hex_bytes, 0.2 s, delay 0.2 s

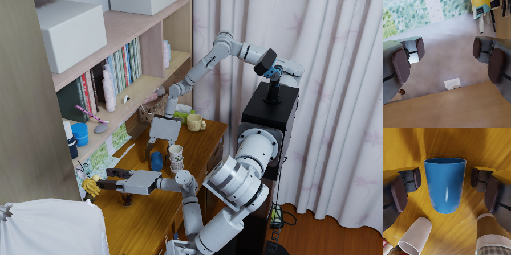R -198 1334 1622, -25 97 -8, 97 25 5, 101. L -423 1168 1288, -94 15 31, -34 -27 -90, 101. Base. Camera 1369, 0 56 83, 100 0 0

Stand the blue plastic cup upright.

8077F781180080080027580080080080080080002F800800800
